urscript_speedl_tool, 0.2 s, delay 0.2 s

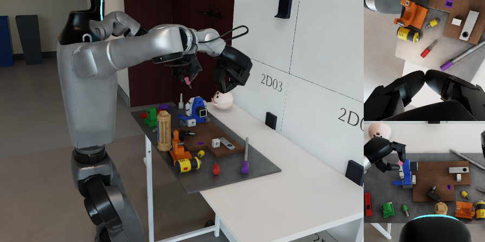R 117 293 859, -19 97 -14, 78 24 59, 0, tips -13 83 122, -12 91 121, -50 44 58. L 22 340 1122, 7 80 -60, 91 -30 -30, 13, tips 7 74 121, 9 94 127, 46 41 54. Camera 514, 0 40 92, 100 -1 0

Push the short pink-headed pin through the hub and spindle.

speedl(in_tool([0.000, 0.000, 0.000, 0.00, 0.00, 0.00]), a=5) # right
rq_move(255) # right
set_thumb([0.000, 0.000, 0.000]) # right
set_index([0.000, 0.000, 0.000]) # right
set_middle([0.000, 0.000, 0.000]) # right
speedl(in_tool([0.004, -0.002, -0.001, -0.01, -0.01, 0.00]), a=5) # left
rq_move(255) # left
set_thumb([0.000, 0.000, 0.000]) # left
set_index([0.000, 0.000, 0.000]) # left
set_middle([0.000, 0.000, 0.000]) # left
